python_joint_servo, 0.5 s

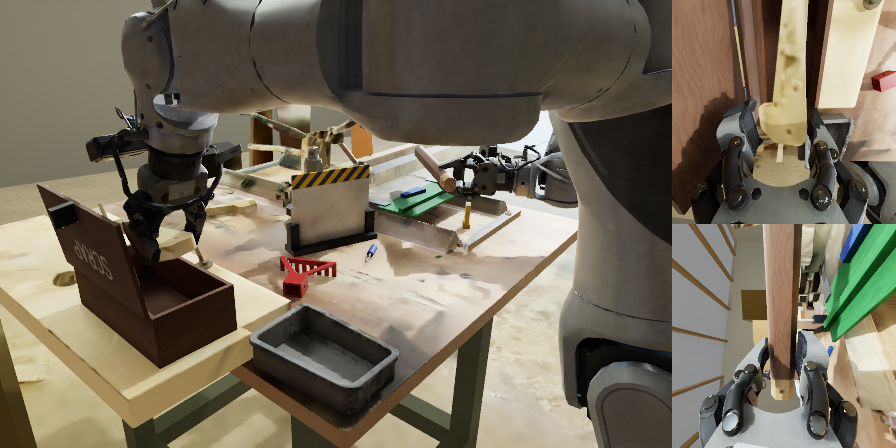R joints -172 42 120 -128 44 -40 -71, 386 -109 135, 89 45 -3, -2 -3 -100, 32. L joints 9 3 -15 -99 -2 7 -68, 395 516 171, 33 2 -95, 4 -100 -1, 56. Camera -155 789 427, 64 -67 -37, -73 -69 0
right.servo_j([-3.003, 0.730, 2.097, -2.228, 0.761, -0.706, -1.247])
right.gripper.move(0.032)
left.servo_j([0.154, 0.056, -0.267, -1.734, -0.043, 0.126, -1.180])
left.gripper.move(0.056)

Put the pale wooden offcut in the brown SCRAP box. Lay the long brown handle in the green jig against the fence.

right.servo_j([-3.057, 0.817, 2.131, -2.204, 0.721, -0.718, -1.391])
right.gripper.move(0.000)
left.gripper.move(0.015)
